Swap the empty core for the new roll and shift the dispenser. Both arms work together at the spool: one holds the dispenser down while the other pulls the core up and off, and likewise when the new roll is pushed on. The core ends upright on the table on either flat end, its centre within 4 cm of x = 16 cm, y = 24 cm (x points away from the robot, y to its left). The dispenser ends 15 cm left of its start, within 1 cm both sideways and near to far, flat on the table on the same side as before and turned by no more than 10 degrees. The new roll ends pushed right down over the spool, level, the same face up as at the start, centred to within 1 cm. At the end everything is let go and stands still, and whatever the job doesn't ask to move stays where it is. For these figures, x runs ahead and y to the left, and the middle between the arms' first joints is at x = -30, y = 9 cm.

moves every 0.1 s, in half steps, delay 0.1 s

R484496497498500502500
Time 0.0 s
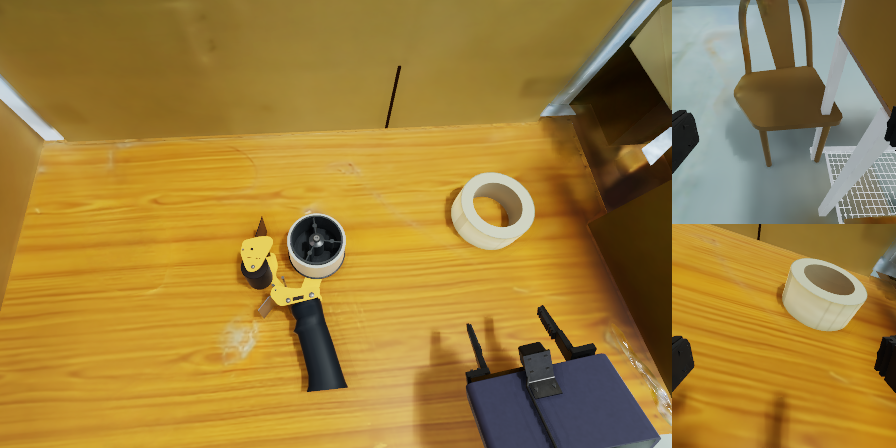C566 R555623272492540591595475520082e585601122 L345613241495538592600499506082e357592087

R470488498496498504500 L506508496
R440478494489496509500 L506508496
R417470490485494515500 L504504498
R395464486483494517500 L504504498
R383464484483494519500 L504504498
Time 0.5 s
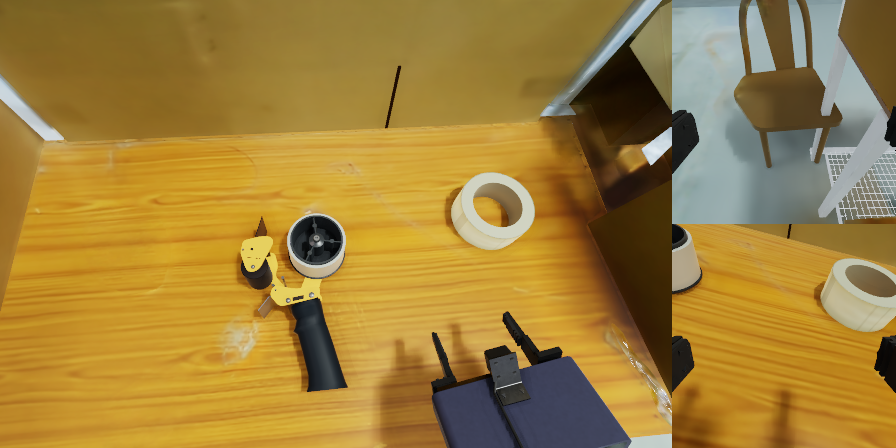C566 R539619268485549586596485525082e578604125 L345613241495538592600499506082e357592087

R377478483483494515500
R375492483483494511500
R389506486487498507500
R399518489490500501500
R430520491492500499500
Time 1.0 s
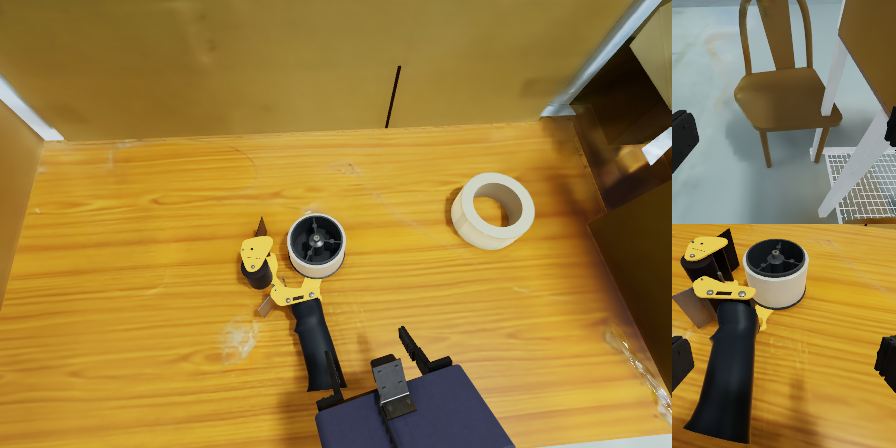C566 R507617263476559577596500529082e552608131 L345613241495538592600499506082e357592087

R456512497
R484506501
R498500504
R504500504
R504500504
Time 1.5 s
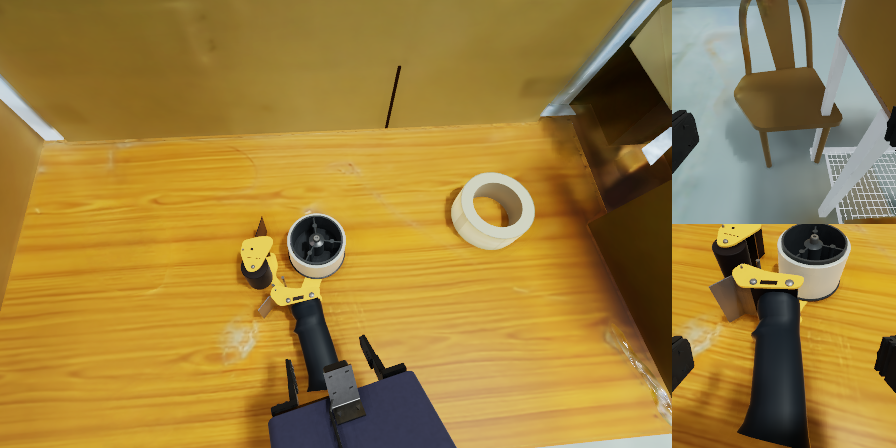C566 R499619262476561575596501529082e541606130 L345613241495538592600499506082e356592087

R502500504
R502500504
hold
R500514504494498496492
R496528504490498495492
R489546509486500495483 L504486502500506500500
R487562511482500493486 L508472505502514500500
R489560515490498495489 L512444507502528500500
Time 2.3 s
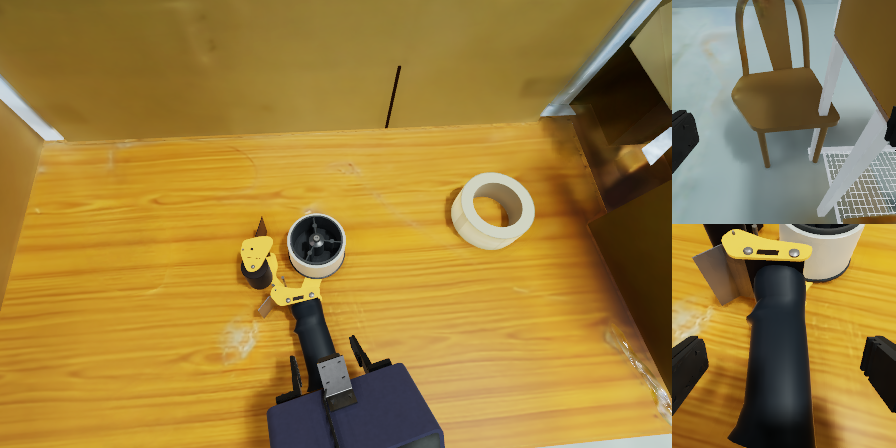C566 R497629263479570568595500530064e539607133 L346610242499538593600499501082e344588089

R493556520498500500493 L515420509502538500500
R497542516 L523400512504550502500
R497532510 L529382516506558504500
R498516506500500500460 L552400526501562508500
R500504502500498500460 L572422535497562510500
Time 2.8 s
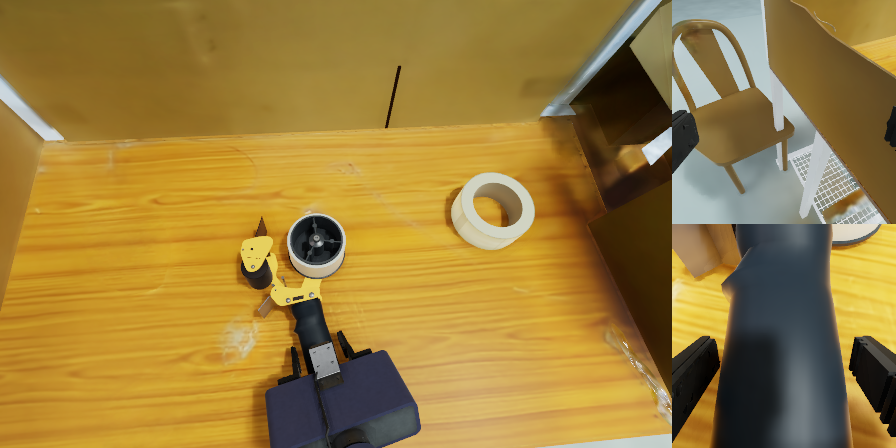C566 R496639266479571567595500531053e538608136 L354588245537536586592500461082e297573102

R500500500500500500460 L591448547493560514500
R500500500500500498460 L590472553493552516500
R500500500500500498460 L557476546497536512500e476468637
L576470552495542512500e509526651
L608476556493554514500
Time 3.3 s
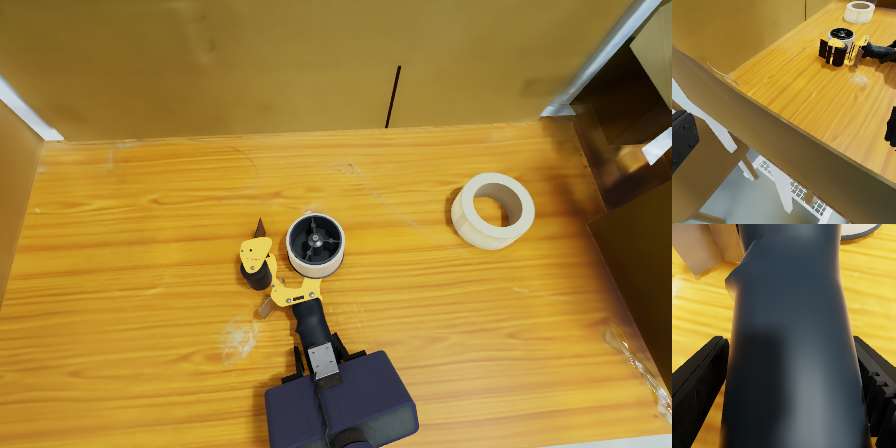C566 R496639266478571567595500531048e538608136 L378580255568548555561504421082e272549152

R494490500 L626470561491558511500
R486482499 L626476559489554513500
R466488498 L624494559488540521500
R450494498500498500490 L622510561488524525500e622496675
R426498495 L616530560488506531500e626484649
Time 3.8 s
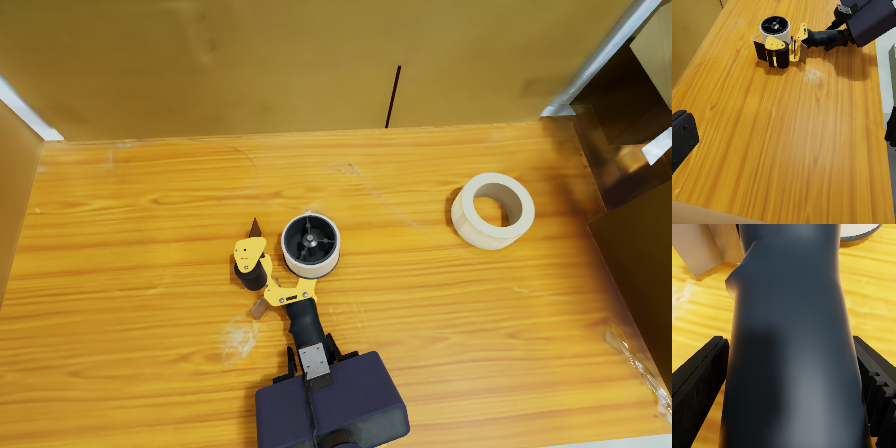C566 R491638266480572567595499530048e532606136 L409579271574565519524500403082e294555200

R410498494500496500490 L610546556485492537500
R398496493 L604554558487484543500
R396498493 L602558557487480545500
R408498493500496502490 L602558555487482543500e680458585
R422496494 L602558555487484543500e702460563
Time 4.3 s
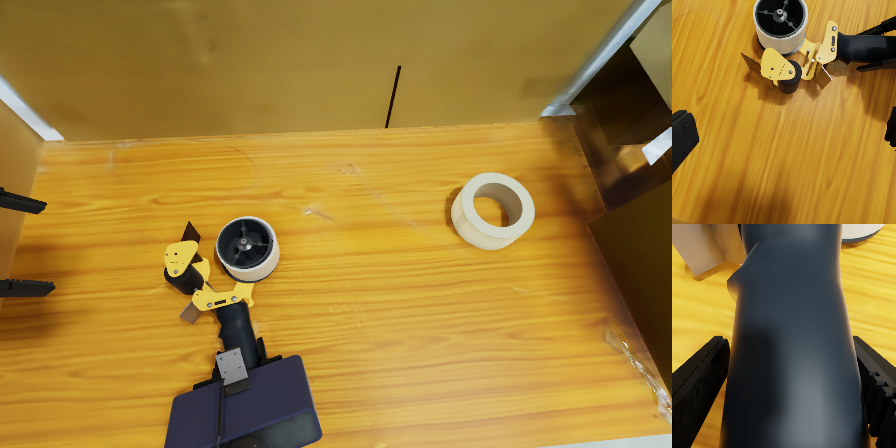C566 R466638264478572566594499533048e518601136 L436595287541590515540497408082e331546229

R446498496 L581566546490486533500
R462496497 L570572533492490524500
R484498499e505506510 L547580521495496514500
R494498502e517512513 L537582511498500506500
R500506502 L520568507
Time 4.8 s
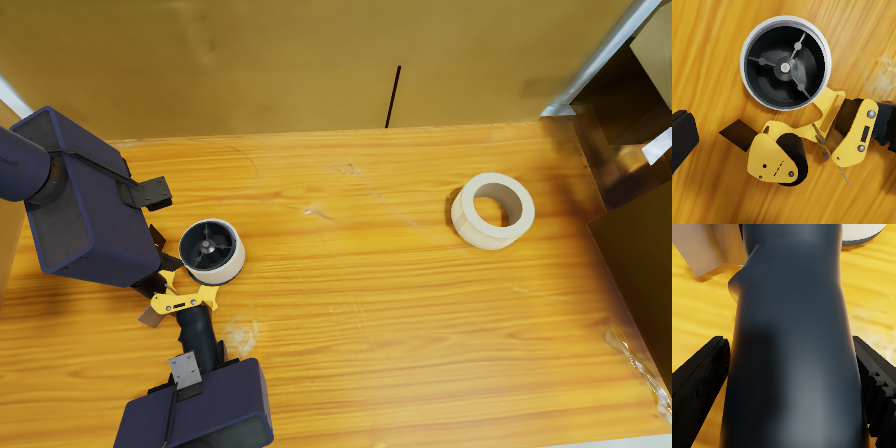C566 R458638263477572566594499534047e513599138 L451615296521597511547500412082e366544235

R500510500 L514548503
R500506500 L506524502e513520491
L502506498e504512494
hold
hold
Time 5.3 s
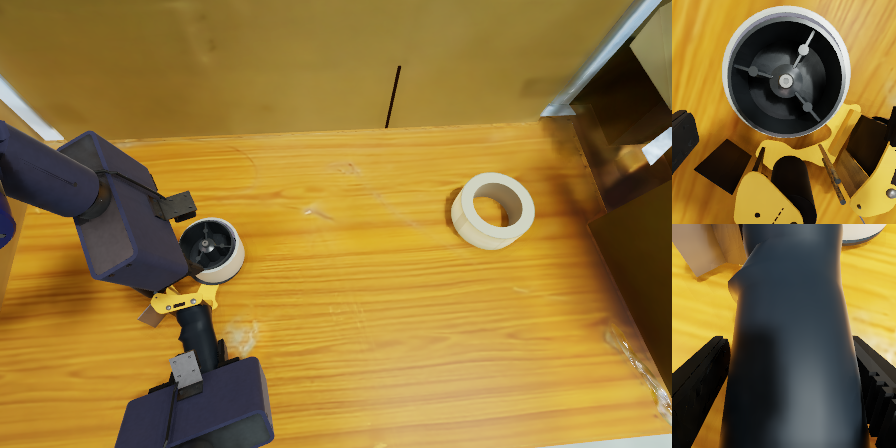C566 R458638264477571566594499534047e514599138 L453621296521597511547500412082e371548233

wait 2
L498514502
L496530502
L494546500
L494556500
L498550502
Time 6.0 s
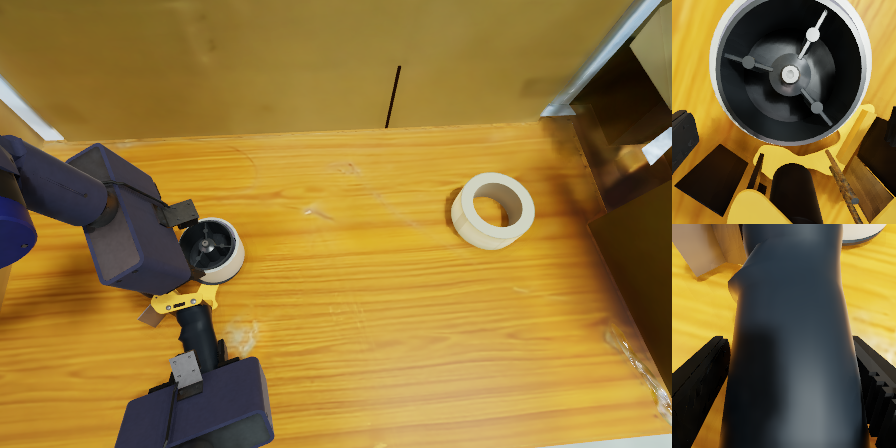C566 R458639264477571566594499534047e514599138 L452630297521597511547500412082e372551232

L504540502
L506530500
L506524500
L504512500500500500460
L502504500500500500460
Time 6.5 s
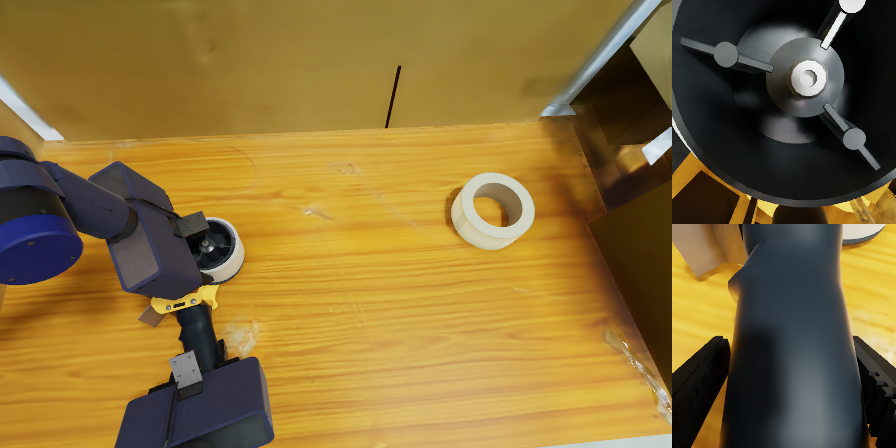C566 R458639264477571566594499534047e514599138 L453637297521597511547500412077e375555230

L500500500500500500460
L502500500500500500460
L502500500502500500460
hold
hold
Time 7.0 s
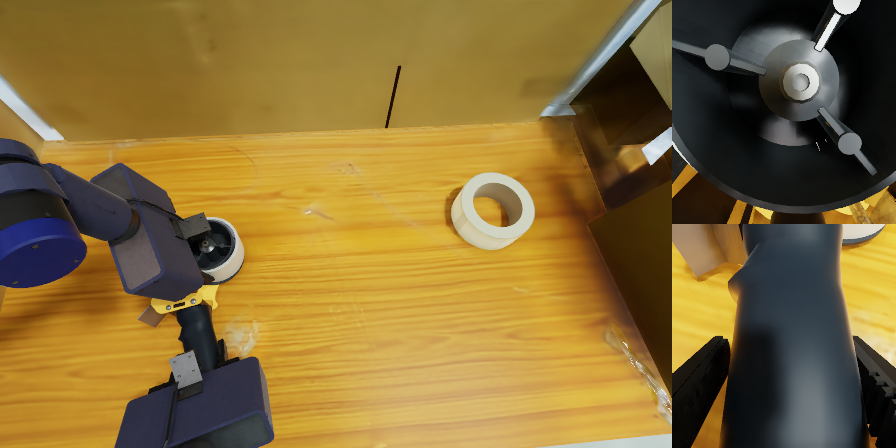C566 R458639264477571566594499534047e514599138 L453637297520597512547501412077e375554230

L498486502
L498472504
L498456504
L500444502
L500440502e491484507
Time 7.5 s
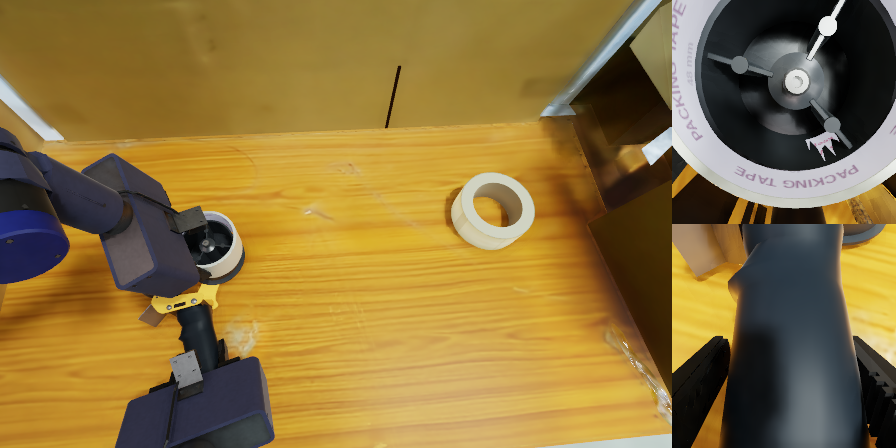C566 R458639264477571566594499534047e514599138 L453629297520597512547501412077e373552231

L500438502e494486506
L500454500
L500466502
L500482502
L500494500
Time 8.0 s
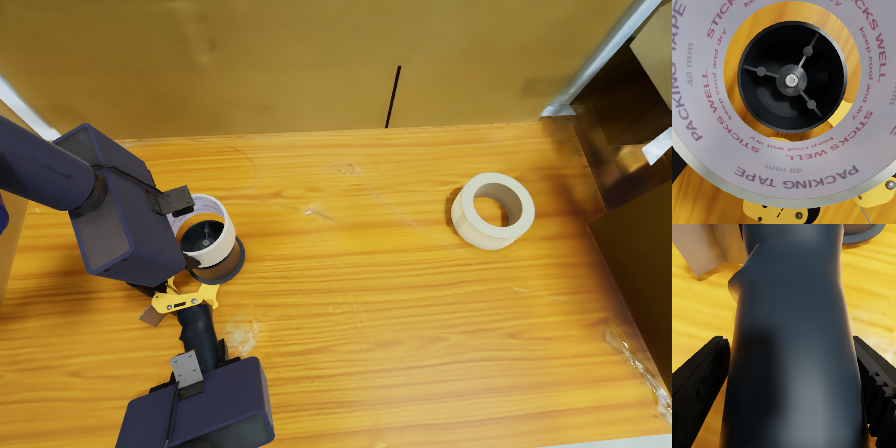C566 R458639264477571566594499534047e514599138 L453619297521597512547501412077e371549233

hold
hold
hold
hold
R500500500500498500521 L496486494498498500490
R500500500500498500521 L493470489500496500490
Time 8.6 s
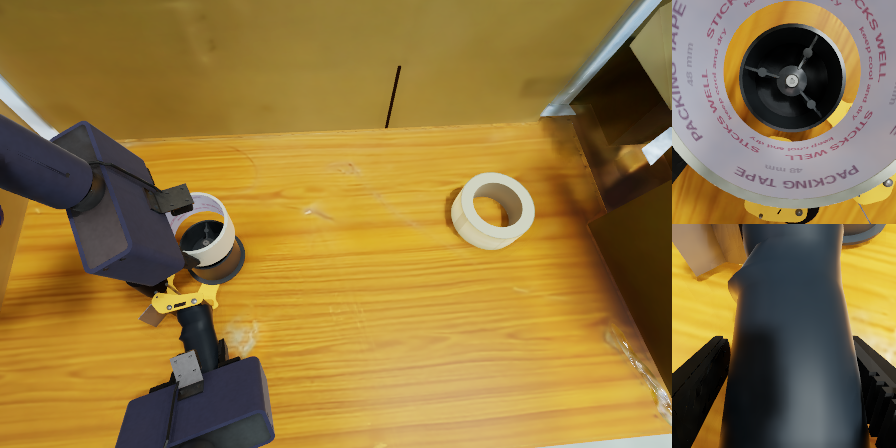C566 R458639264476571566594500534051e514599138 L453618297520597512547501412077e370548233

R500500500500500500516 L483472485500482500490
L477478478500468500490
R500482496 L472488476500454500490
R503464492 L466496471500444500490
R507438490e502502504 L464500469500440502490
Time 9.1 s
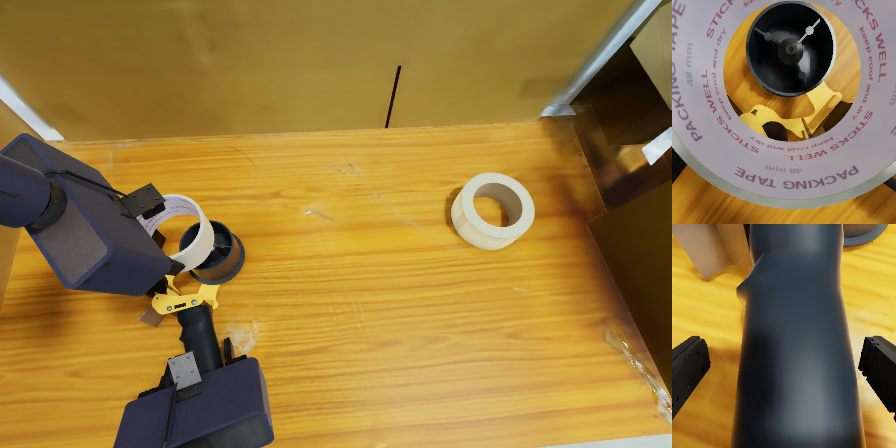C566 R458635263476571566594500534067e515600139 L447612290516597518575500434077e362550233

R511420489500498498500e499502508 L464498469500438502490e481536487
R530426504496492496500 L464498467500438500490e487540485
R549444518492486495500 L466500466500438500490
R575462540488480493500 L462500467500438500490
R594476555485472489500 L462500465500438500490
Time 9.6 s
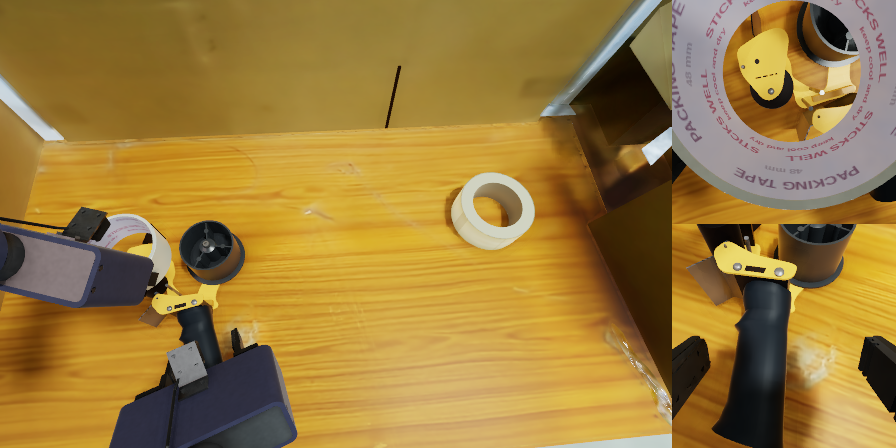C566 R468620265472576559589498545067e516601150 L437612282503597523599499489077e357558230

R606476564485470489500 L455504457500438502490
R608474566485470489500 L449506450500438502490
R610474566485470487500 L442512444500440500490e482558467
R608474564485470487500 L438516439500442500490e479564460
R610476566485470487500 L448534446498452500490
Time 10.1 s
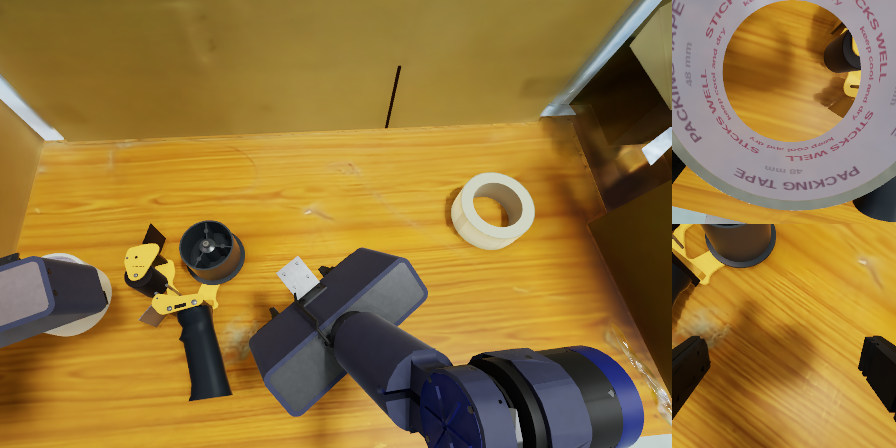C566 R497614281468587537572496569067e527603185 L423614268490597521588499547077e353568224

R609478568485470487500 L459546459498466500490
R611480570485472485482e595460629 L472566474500478500490
R609482572487472483482e600452617 L485582485500488500490
R609488576489470481491 L495578492
R609492576491472479500 L498566498e502532472
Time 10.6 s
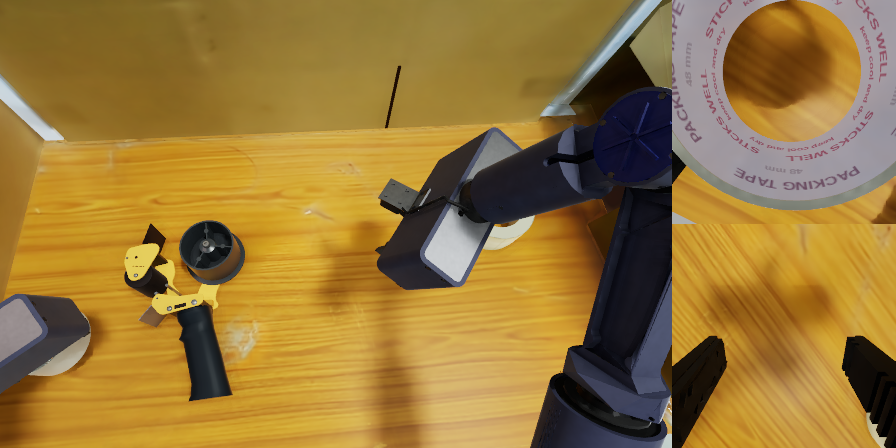C566 R525611300474595517548498587051e548593217 L417630262486597518577499563077e349578217

R607494576491472479500 L500544500e506524478
R605494578492472477500 L498526496
R607494580494472477500 L500514498
R607494578493472479500 L500514500
R595498569493476481500 L500508500500502500514
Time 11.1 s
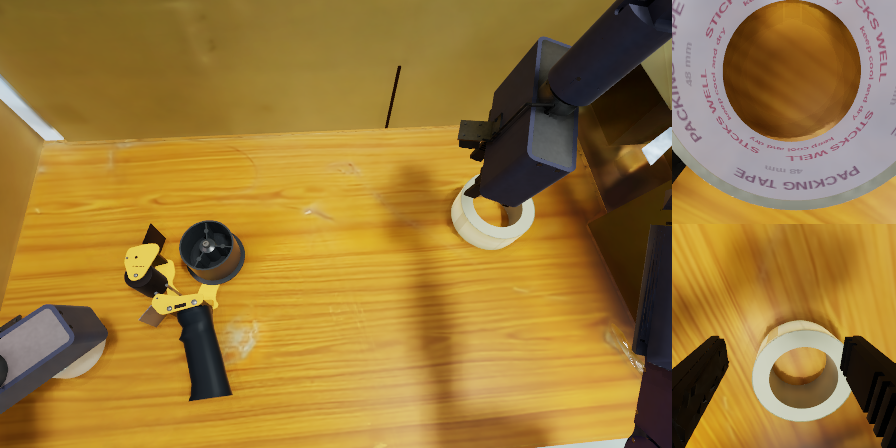C566 R549611318489599505524498597050e563576235 L417637262486598518577499564077e349582213

R584500562493480483500 L500502500500502500506
R557524544497486488500
R536544529499490492500
R517546511498496496500
R506538504
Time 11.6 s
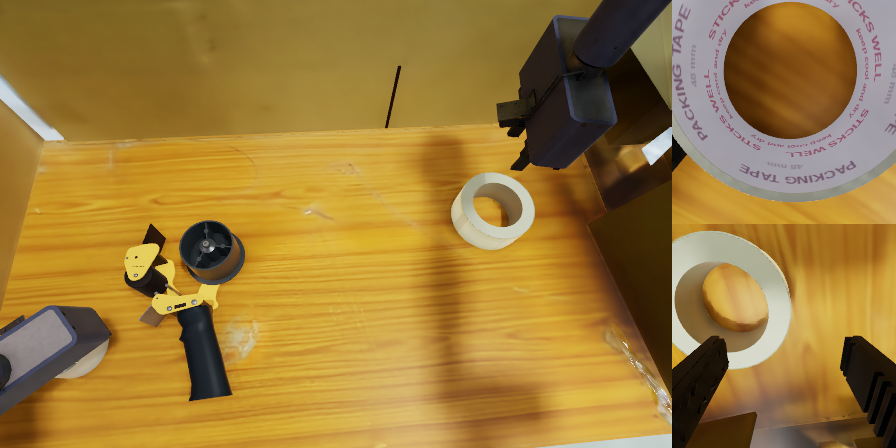C566 R567618330501600500510500600050e569561244 L417638262486597518577499563084e349582213

R502522500
R500506498
hold
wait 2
R498518498 L507488492
R494538494 L513474485
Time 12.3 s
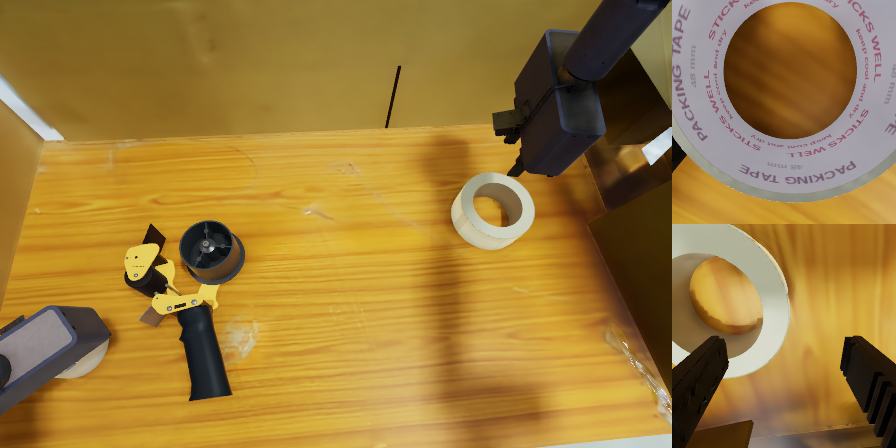C566 R567621330501600501510499600050e568562244 L417637262487597518578499563083e350582214

R495556492498500502489 L513444485
R495566492498500502489 L511418489
R496552496500500500494 L523414492504508502500
R498536498 L535422492506516502500
R500516498500498500460 L557444494510530505500e543482517
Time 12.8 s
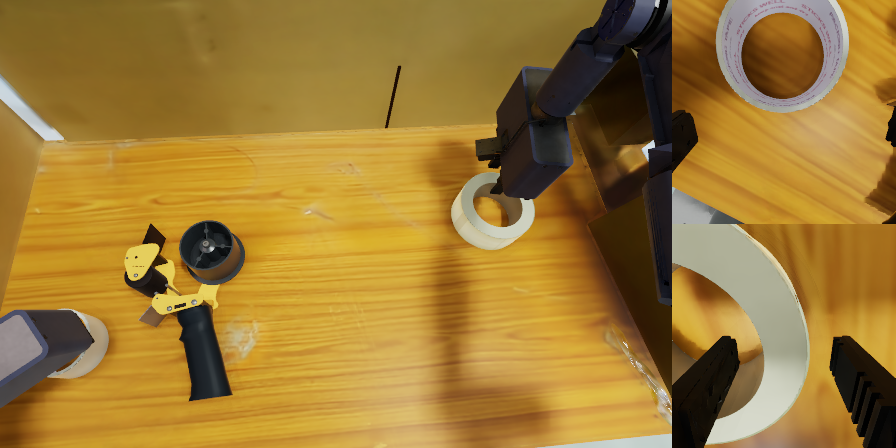C566 R565635329501600500510500600040e567566242 L422619259486597521581499559083e355578217

R500504500500498500460 L573464495514542507500e549484514
R500500500500500500473 L585488496519538509500
R500500500500500500482 L588502498527532512500
R500500500500500500482 L594520501537518515500
R500500500500500500482 L598534503543506515500
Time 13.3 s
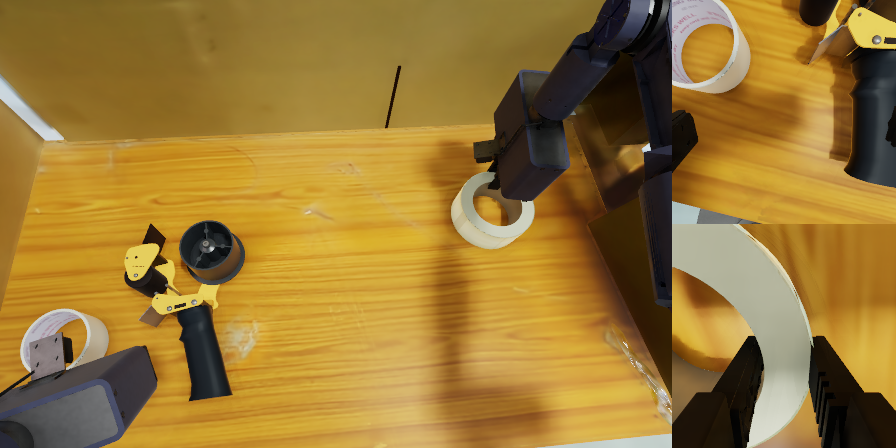C566 R565636329500600500509500600019e567566242 L444617258485588545595500532083e370574219

R500484500 L586534500539504513500e595512467
R500470500 L574528499533502510500e583514462
R500446500 L552522498524500508500
R500422502 L534512496514502505500
R502414502 L516506499506500502500
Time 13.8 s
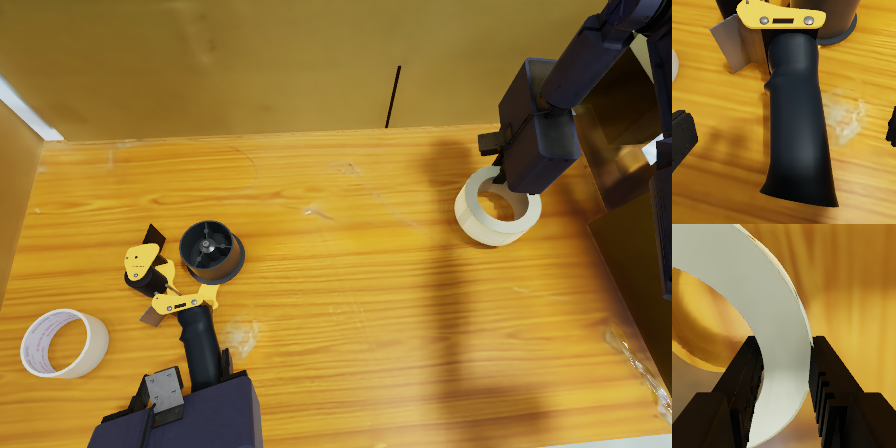C566 R565626328501600499509501600019e568564243 L460624259478571567595500531083e388575213

R500416500
R500438500
R500460502
R500482500
R500494500
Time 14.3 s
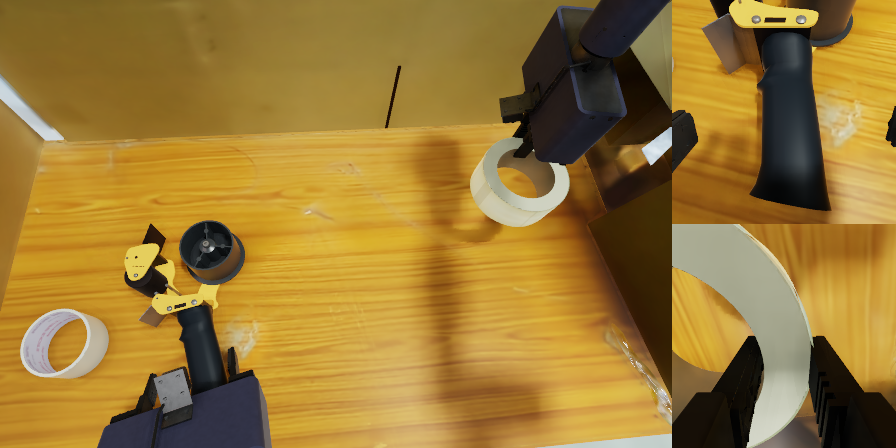C566 R565612329500600500509500600019e569560245 L461624259478571567595500531083e390575213

hold
hold
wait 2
R484500497500504500490 L497516508500504500491
R469498492500508500490 L495534516502506498491
R437498485500512500490 L491552519502504498483
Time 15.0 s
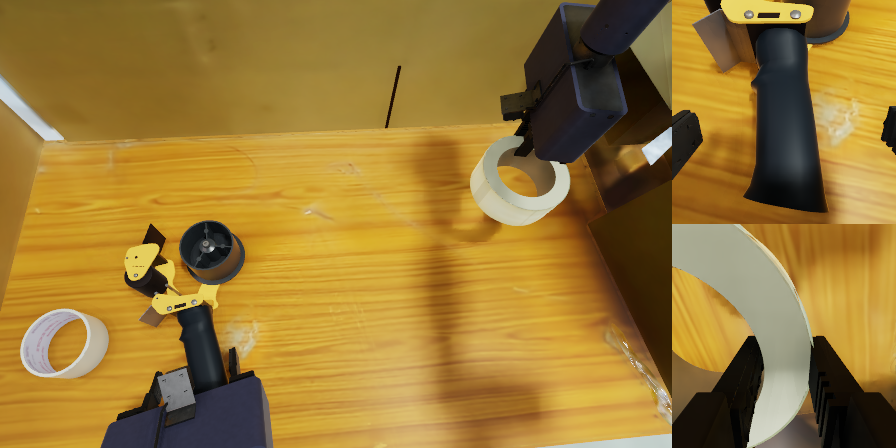C566 R563611328500600500512500599019e566562244 L461627260480570568596499529076e389576213

R413498480500516500490 L490564521500502500486
R394500474500518502490 L493552518500500502488
R382498471500520502490 L495538512500500500493
R380498469500522500490 L500518504500500500460e497512490
R376498469500522500490 L500506502500500500460e499510492
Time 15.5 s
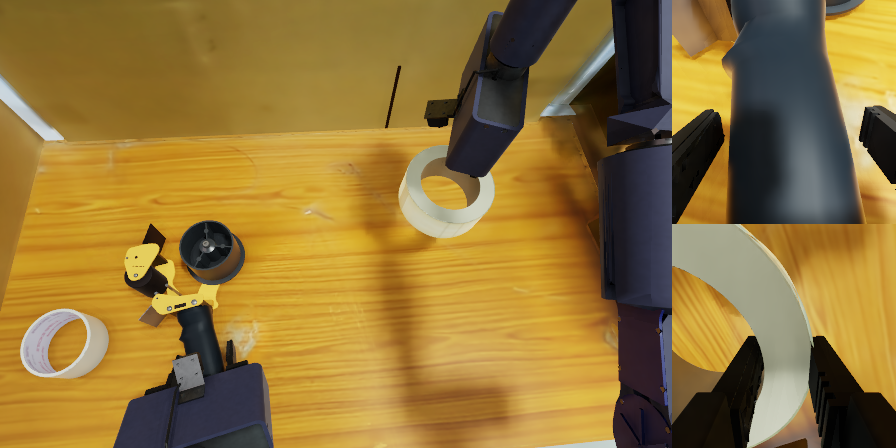C566 R535611321500600500532500595019e551567241 L459639264480570569596499528047e387578211

R374496471500520500490 L500502500500500500460
R374498469498520500490 L500500500500500500460
R378498469500522500490 L500500500500500500460
R374496469500522500490
R374496469500522500490
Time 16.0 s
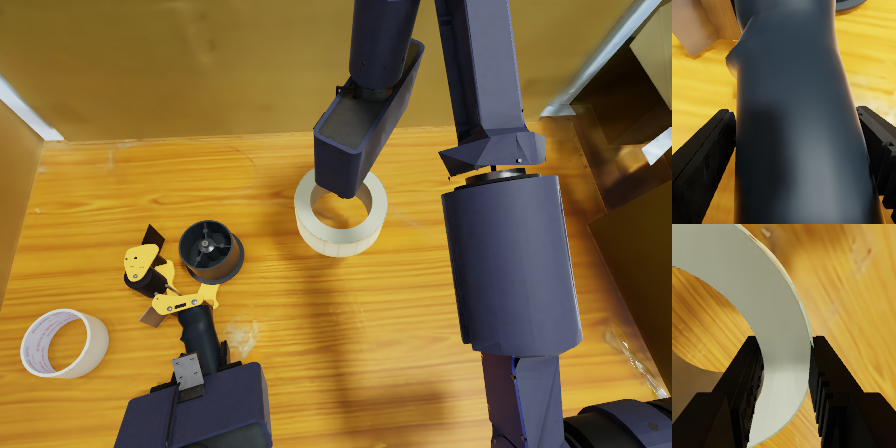C566 R502610313500600500552500585019e531567237 L459639264480570569596499528047e387579210

R376496471500520500490
R388502474500518502490
R399508479500516502490
R425520489500510500490
R442526496
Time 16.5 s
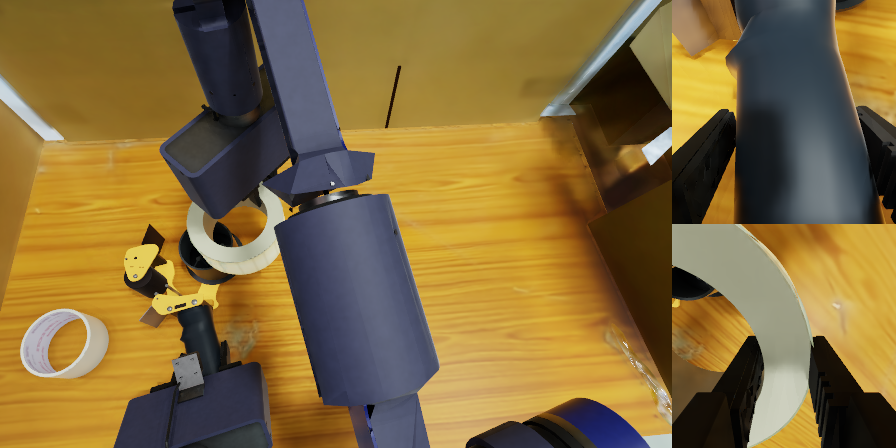C566 R474612307500600500565500576019e515562234 L459639264480570569596499528047e387579210

R462528501
R472526502
R486514501
R496504500
hold
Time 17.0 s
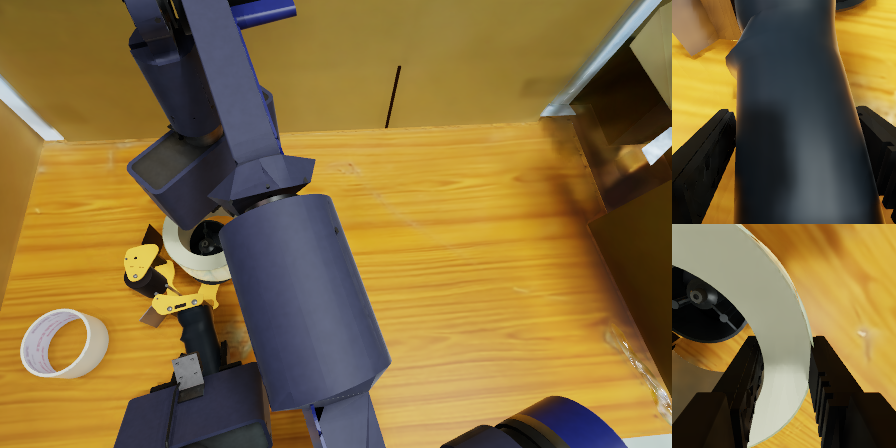C566 R469617307501600500565500576019e511558233 L459639264480570569596499528047e387579210

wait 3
R492502501
R486506501
R484506501
R484506501
R484506501
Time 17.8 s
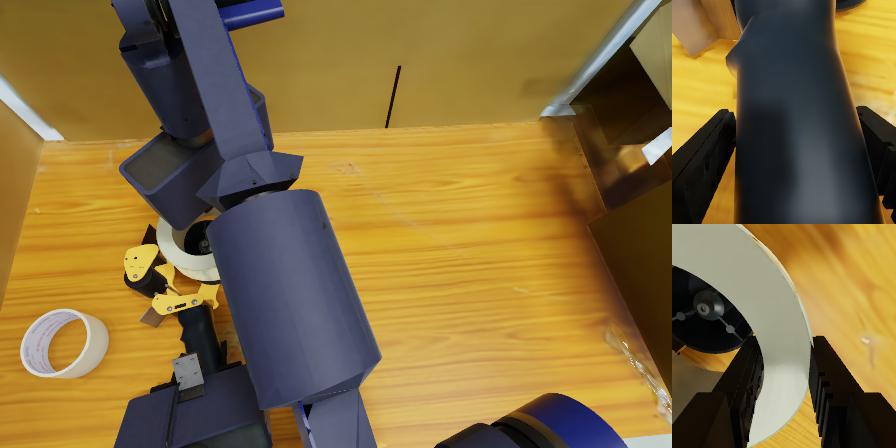C566 R466619308501600500565500576019e510557233 L459639264480570569596499528047e387579210

R484506501
R492508501
R496512500
R498514500
R500514500
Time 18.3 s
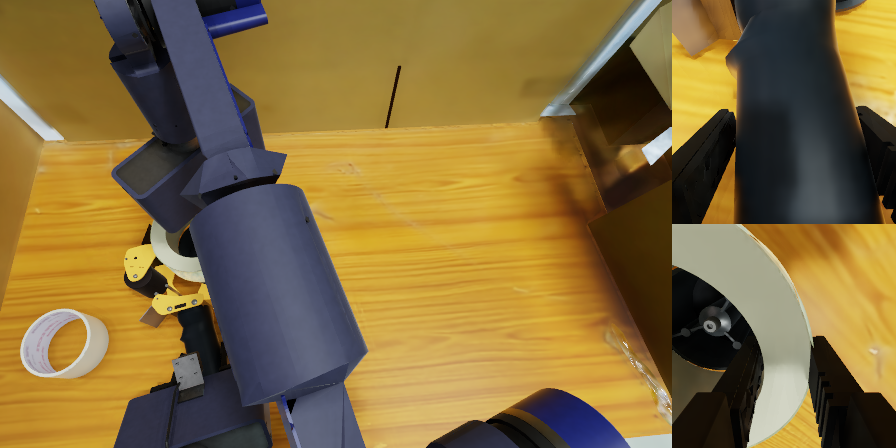C566 R464621308501600500565500576019e509555234 L459639264480570569596499528047e387579210

R500516500
R500518500
R500518500
R500516500
R500518500
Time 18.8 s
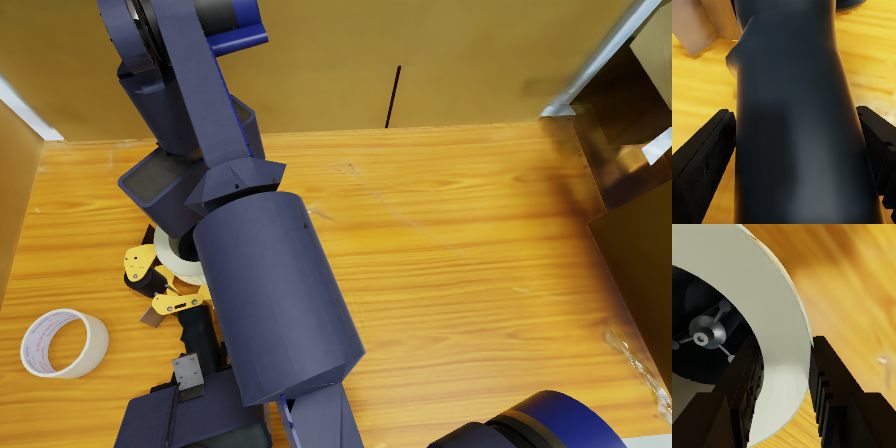C566 R464625308501600500565500576019e509555234 L459639264480570569596499528047e387579210

R500518500
R500516500
R500516500
R500510500
hold
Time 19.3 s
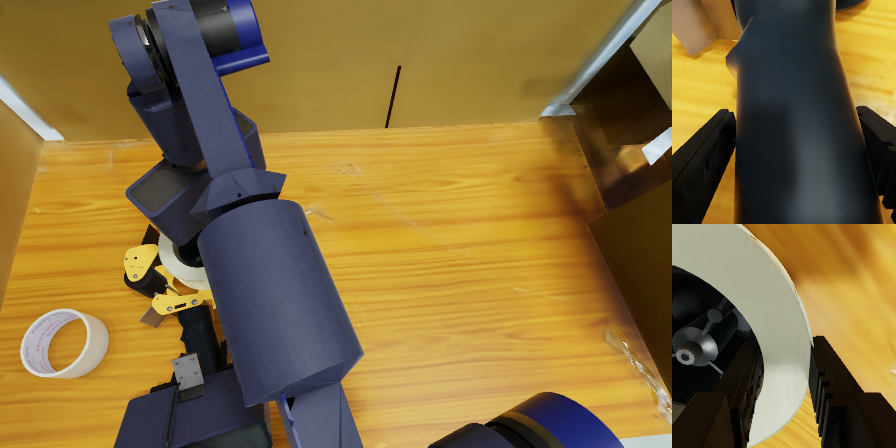C566 R464630307501600499565500576019e509556233 L459639264480570569596499528047e387579210

hold
hold
R500500500500502500515
R502500500500502500515
R500500500500500500510
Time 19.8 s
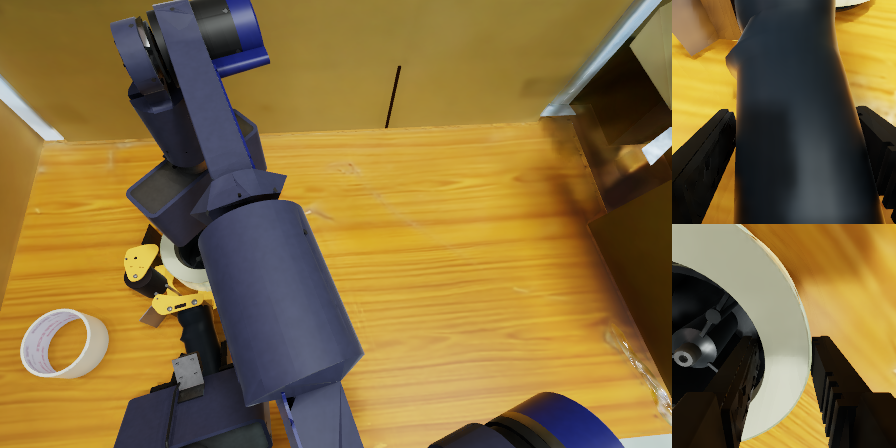C566 R464629308500600500565500576032e509556234 L459639264480570569596499528047e387579210

hold
hold
hold
R500484500
R500468500
R493466489500500500540
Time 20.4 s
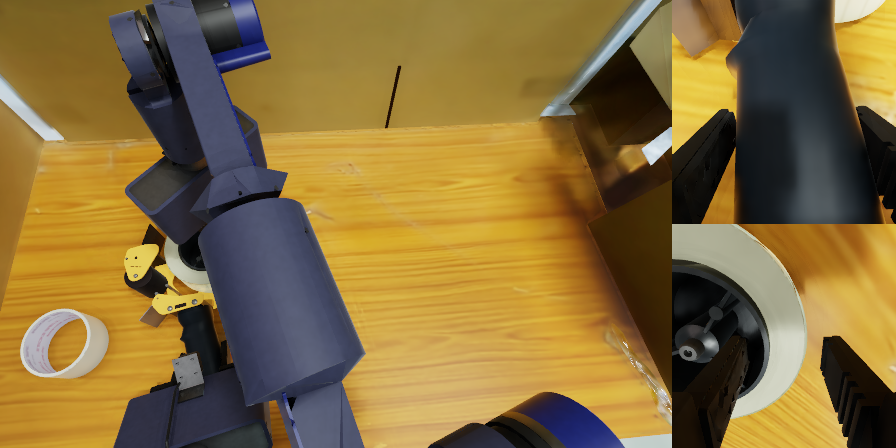C566 R464627308500600500566500575032e508556233 L459639264480570569596499528047e387579210

R483470481500500500540
R470486466500500500536
R463500455500500500519
R473518464500500500505
R483530479
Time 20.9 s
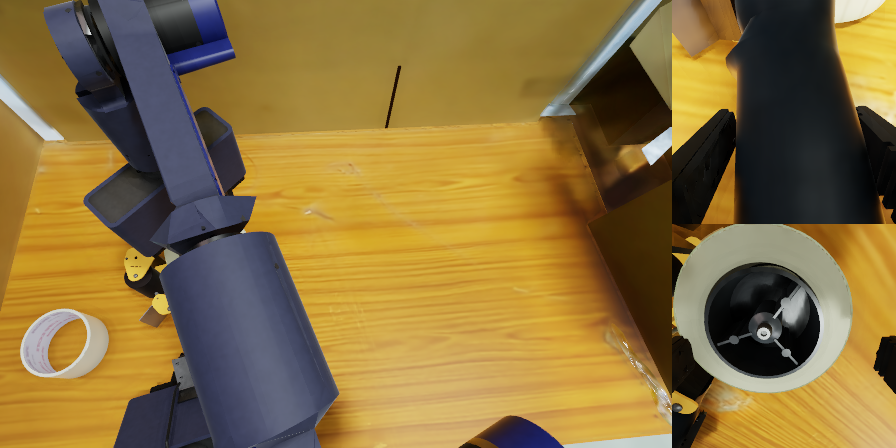C566 R456623300500600500565500576081e506560229 L459639264480570569596499528047e387579210

R493536491
R498534498
R500518498
R500504498
R500500500
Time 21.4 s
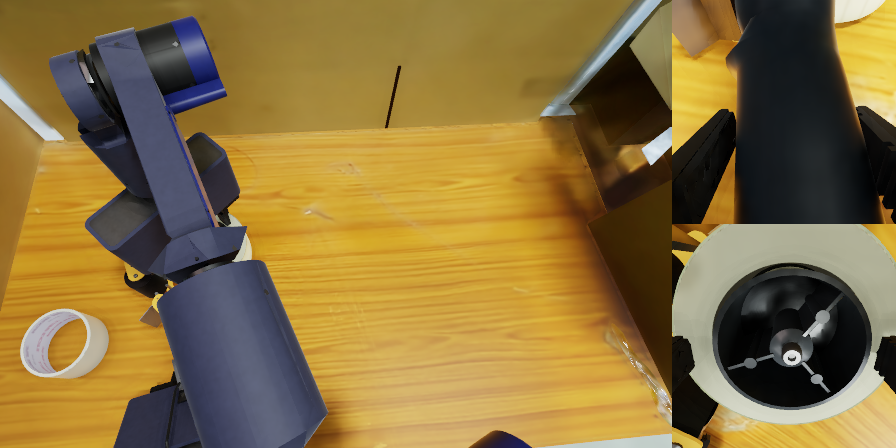C566 R456629299500600500566500576081e505562227 L459639264480570569596499528047e387579210

hold
R500504500
R500508500
R500506500
R500504500
R500506502
R500506500
